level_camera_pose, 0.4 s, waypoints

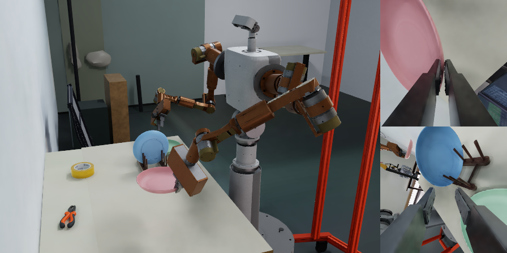R -166 737 2020, 3 48 -88, -52 76 39, 26. L -45 675 1210, -30 87 39, 53 49 -69, 3. Camera 906, 0 34 94, 100 0 0
R459684755503548412448576539026 L489669552470587539553549431003

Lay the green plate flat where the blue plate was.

R456698787508577437468562572026 L488668553470587539553549431000
